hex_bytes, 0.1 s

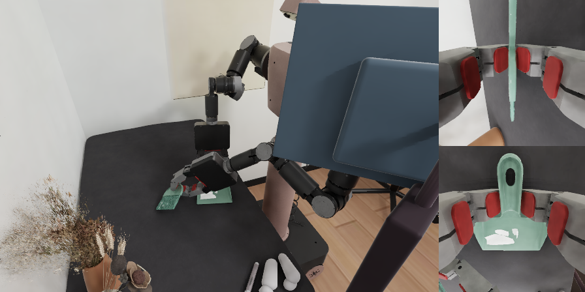R -29 764 868, 1 99 -14, 100 0 4, 23. L -179 716 746, -78 59 21, 60 80 -1, 11. Camera 784, 0 56 83, 100 0 0

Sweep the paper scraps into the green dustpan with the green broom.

800800800800800800C9979F7EA8797997CA964E68
